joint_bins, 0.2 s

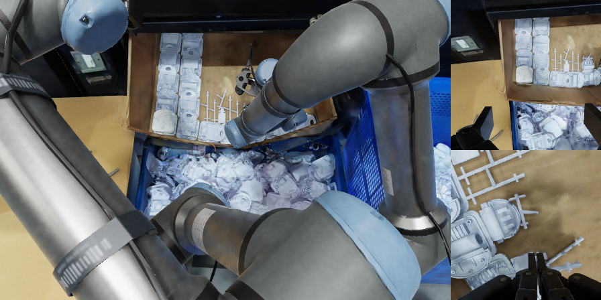R joints -57 -125 -118 -2 75 -42, 628 -50 18, 48 0 -88, 83 -32 46, 3. L joints -44 -53 -109 -84 70 40, 374 281 485, 52 3 -86, 1 -100 -3, 88. Camera -146 22 856, 55 5 -83, 5 -100 -3

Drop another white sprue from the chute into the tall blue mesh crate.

128 152 112 119 128 128 0 128 128 128 128 128 128 255
